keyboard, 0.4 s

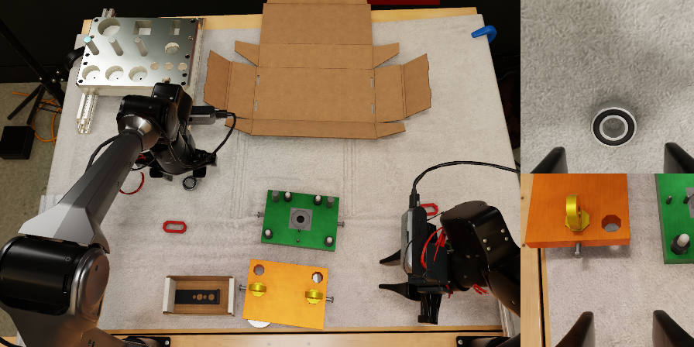R 157 735 117, -64 77 8, 13 1 99, 32. L -198 799 323, -1 100 0, 100 1 -2, 52. Camera 853, -6 93 37, 100 7 0

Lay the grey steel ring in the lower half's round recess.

R> x1 L> f15 x1
